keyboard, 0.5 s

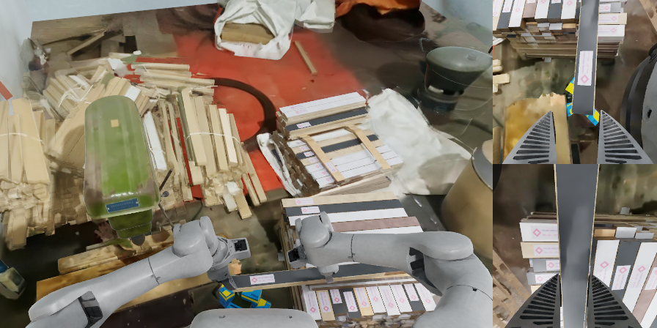R 297 1068 596, 32 93 17, -14 -13 98, 45. L -15 1028 561, 23 95 22, 22 17 -96, 73. Camera 1355, 2 70 71, 100 -3 0

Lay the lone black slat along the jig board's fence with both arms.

R> a7 r1 w6 x45 L> d9 f2 w2 k1 e2 x1
